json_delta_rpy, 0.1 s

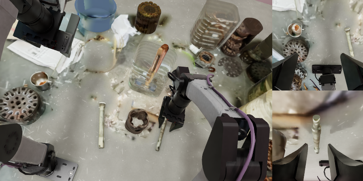R 260 -135 39, -12 0 -99, -4 -100 1, 40. L 283 279 290, 43 1 -90, -1 -100 -2, 86. Camera 0 17 709, 49 0 -87, 27 -95 15

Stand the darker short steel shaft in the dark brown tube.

{"right": {"position": {"x": 0.4, "y": -0.1, "z": -3.5}, "rotation": {"roll": 0.1, "pitch": -0.3, "yaw": 0.0}, "grip": 0.45}, "left": {"grip": 1.00}}
